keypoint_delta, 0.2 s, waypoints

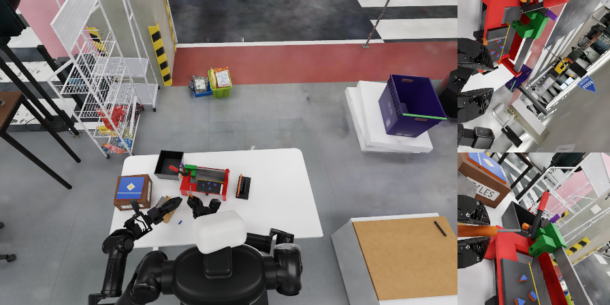R -209 1290 544, -52 32 79, 76 59 26, 16. L -252 1187 490, 76 8 65, 52 -67 -53, 25. Camera 1424, 0 84 55, 100 0 0

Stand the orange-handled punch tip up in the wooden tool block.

R530493491480484483454460485 L509512512510478480516490488
